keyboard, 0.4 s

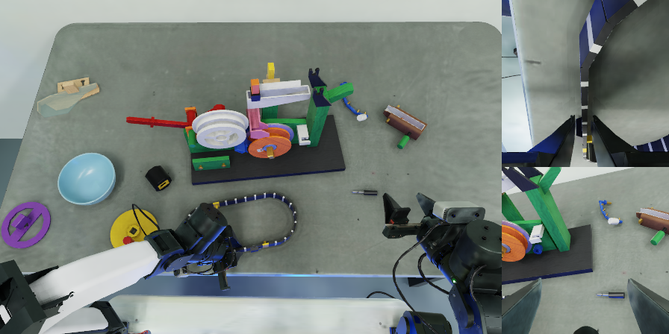R 278 649 239, -23 45 87, 95 28 10, 69. L -37 825 183, 52 84 14, -20 -4 98, 14. Camera 851, -1 90 43, 100 1 0

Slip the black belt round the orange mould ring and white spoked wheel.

L> w1
